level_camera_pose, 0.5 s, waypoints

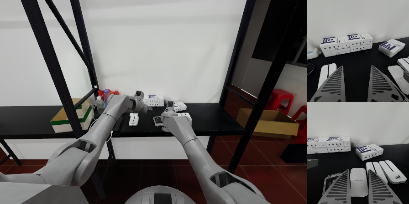R 110 492 747, 11 47 88, 99 0 -13, 53. L -59 473 802, 22 56 80, 96 0 -27, 77. Base. Camera 557, 0 46 89, 100 1 0
R527623437511547588599500487053 L485618450522556580596500473077 B500500500

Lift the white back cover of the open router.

R527629438512547587599500487052 L485618450522556580596500473078 B500501500
